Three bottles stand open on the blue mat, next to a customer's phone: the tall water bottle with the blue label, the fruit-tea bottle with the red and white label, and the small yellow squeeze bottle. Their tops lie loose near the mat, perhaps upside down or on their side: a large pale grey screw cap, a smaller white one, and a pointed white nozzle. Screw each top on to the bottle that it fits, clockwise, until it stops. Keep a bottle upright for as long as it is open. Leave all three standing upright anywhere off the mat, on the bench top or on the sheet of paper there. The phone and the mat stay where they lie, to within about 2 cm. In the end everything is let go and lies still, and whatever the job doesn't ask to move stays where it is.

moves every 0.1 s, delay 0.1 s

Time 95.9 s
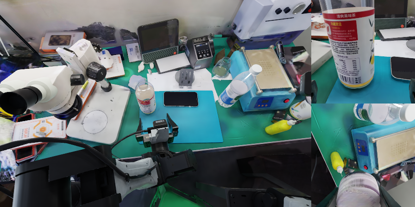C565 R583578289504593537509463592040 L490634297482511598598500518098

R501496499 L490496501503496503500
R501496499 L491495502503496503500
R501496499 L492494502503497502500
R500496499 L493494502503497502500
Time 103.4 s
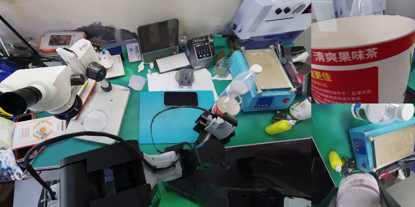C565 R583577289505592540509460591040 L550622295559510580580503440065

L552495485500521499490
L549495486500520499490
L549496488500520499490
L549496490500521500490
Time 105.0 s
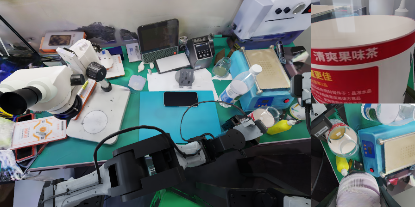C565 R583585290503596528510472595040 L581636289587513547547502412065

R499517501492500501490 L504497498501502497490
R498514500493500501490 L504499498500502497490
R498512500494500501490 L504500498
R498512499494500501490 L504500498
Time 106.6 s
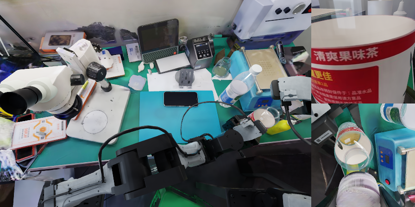C565 R583597291501599511510489599040 L582636289588509546546502411065

R498501497 L501503498
R498501497 L501503498
R498500498 L501503498
R498500499 L501503498
R498500499 L500503498
R498500499 L500503498
R498500499 L500502498
R498500499 L500502498
R498500499 L500503498
L500503498
L500502498
L500503498
L500502498
L500503498
L500502498
L500502498
L500503498
L500502498
L500503498
R497503501498500500490 L500502498
R494507503496500500490 L500502498
R495510503495500500490 L500503498
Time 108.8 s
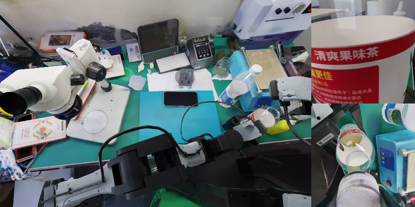C565 R583597291501599510510490599040 L582636289588509546546501411065

R498510502495500500490 L500503498
R501508501496501500490 L500503498
R501508500497501500490 L500503498
R501509499497500500490 L500503498
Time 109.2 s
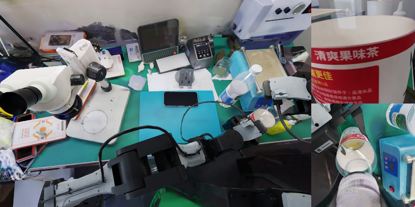C565 R581600292500600504510496599040 L582636289588509546546501411065

R501510499 L500502498
R501510501498500499490 L500502498
R502510502 L500503498
R502510504 L500502498
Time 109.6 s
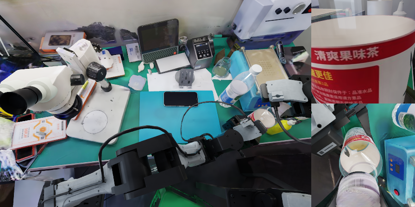C565 R581603291500600501510499599040 L582636289588509546546501411065

R502511502 L500502498
R501512500 L500502498
R501511499 L500503498
R501510499 L500502498
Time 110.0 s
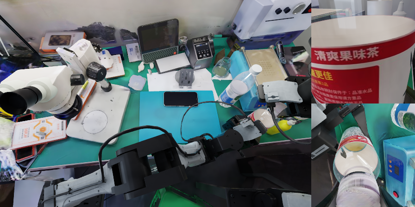C565 R581606292501600501510498599040 L582636289588509546546501411065

R501509499 L500502498
R501509499 L500502498
R501510499 L500502498
R501510499 L500502498
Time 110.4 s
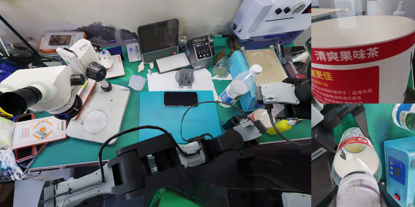C565 R581608292501600502510498599040 L582636289588509546546501411065

R501510499 L500502498
R501510499 L500502498
R501510499 L500502499
R501510499 L500502499
R501510499 L500502499
R501510499 L500502498
R501510499 L500502499
R501513499 L500502499
R501516499 L500502499
R501518499 L500502499
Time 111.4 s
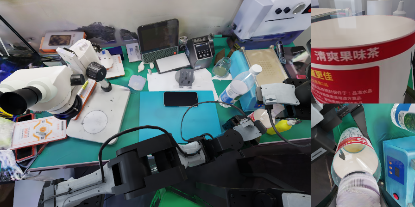C565 R581608292501600504510496599040 L582636289588509546546501411065

R501518499497524501490 L500502499
R501518500497547502490 L500501499
R501518499497567502490
R501518498496578503490
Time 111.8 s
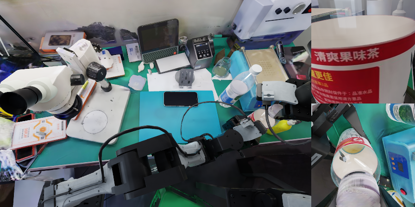C565 R581608291501600505532495595040 L582636289589509546546502411065

R501518498496583503490
R501518499496585503490
R501517499496587503490
R501517499497587503490
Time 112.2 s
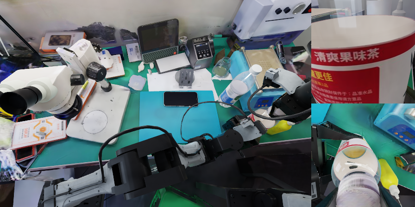C565 R582608291502600504588496547040 L582636289589509546546502411065

R501517499497587503490
R501517499496587502490
R502514500497586502490
R502511500498586501490 L500502499
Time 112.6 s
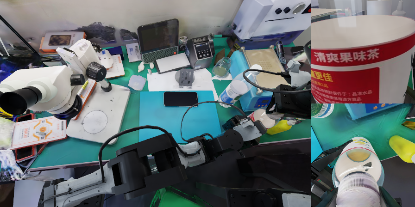C565 R582609291501600503594500466040 L582636289589509546546502411065

R502511500498586501490
R502511500498587501490
R502511500498586501490
R502511500498587501490
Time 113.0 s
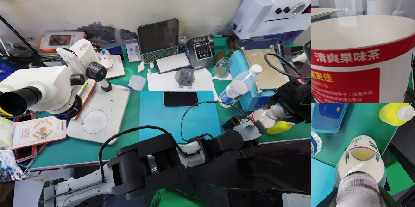C565 R581610291501600502540501409040 L582636289589509546546502411065

R502511501498581501490
R502511501499576501490
R502511502499556501490 L498502502
R502511502499542501490 L498502502499496500490
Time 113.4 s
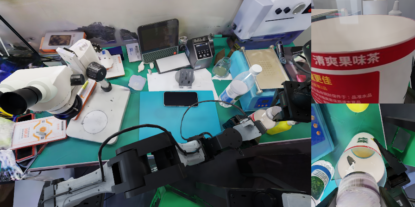C565 R581609290502600500482501402040 L583636289591509541541501409065

R501511502499536502490 L497502503500493501490
R501511503499532502490 L496502504500491501490
R501511503499530503490 L496502505501491502490
R501511503499529503490 L496502505501490502490
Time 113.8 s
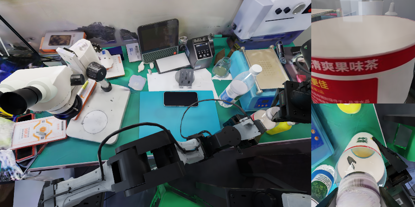C565 R581609289503600500473501404040 L583636288592509538538500407065

R502511503499528503490 L496502505501490502490
R502511503499528503490 L496502505501490502490
R502511504499528503490 L496502505501490502490
R502511504500528503490 L496503505501490502490
R502508504499522502490 L496502505501490502490
R501505504499515502490 L496502505501490502490
R501502504499510502490 L496502505501490502490
R502500505500504502490 L496503505501490502490
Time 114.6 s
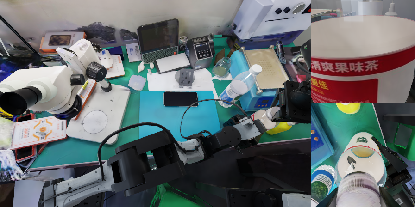C565 R581609289503600500473500404040 L583636288592509538538499407064

R502500505500504502531 L496503505502490502490
R502500504500505502531 L496503505502491502490
R502500504501505501520 L497503504502493502490
R505498504502503499500 L497503504502495502490
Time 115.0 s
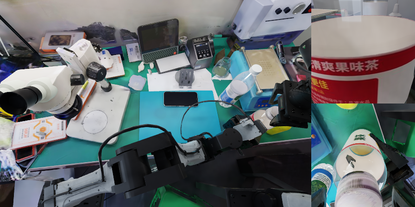C565 R580610290499600498471498404069 L583635289590508542542499409064

R506497503502502498500 L497503503501496502490
R507497503502502498500 L498503503501496502490
R507485504502502498500 L498502503501496502490
R507472504503502497500 L497500503502497503490
